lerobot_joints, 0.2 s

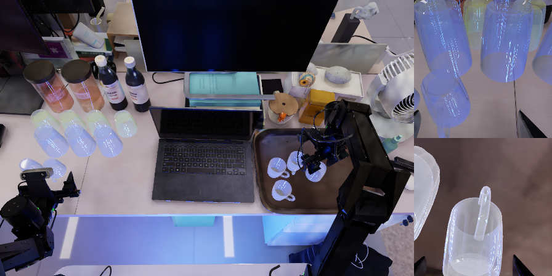R joints -15 119 99 -77 5 -38, 353 -407 62, -18 -6 -98, 40 -92 -2, 65. L joints 27 80 9 51 19 8, 320 397 69, 93 9 -35, 10 -100 0, 76. Camera -4 -29 847, 51 -3 -86, -1 -100 2
{"right_j1.pos": -15.0, "right_j2.pos": 119.2, "right_j3.pos": 98.8, "right_j4.pos": -76.7, "right_j5.pos": 4.6, "right_j6.pos": -37.6, "right_grip.pos": 74, "left_j1.pos": 26.8, "left_j2.pos": 80.1, "left_j3.pos": 9.3, "left_j4.pos": 51.5, "left_j5.pos": 19.4, "left_j6.pos": 7.7, "left_grip.pos": 87}

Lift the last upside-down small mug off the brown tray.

{"right_j1.pos": -15.1, "right_j2.pos": 118.8, "right_j3.pos": 97.3, "right_j4.pos": -74.4, "right_j5.pos": 4.4, "right_j6.pos": -37.8, "right_grip.pos": 29, "left_j1.pos": 23.1, "left_j2.pos": 74.0, "left_j3.pos": 8.0, "left_j4.pos": 46.6, "left_j5.pos": 19.5, "left_j6.pos": 8.4, "left_grip.pos": 100}
